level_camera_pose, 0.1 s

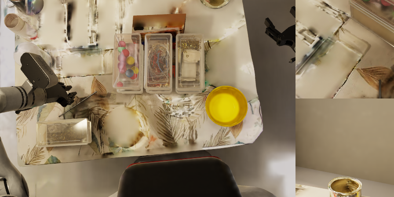R 274 654 302, -37 29 88, 92 -1 39, 64. L -316 788 154, 26 93 25, 64 3 -77, 21. Camera 866, -9 98 16, 100 9 0
R569663326463529588592499539064 L421697289526593525564503423021

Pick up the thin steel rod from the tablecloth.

L423701286523596517557501418020
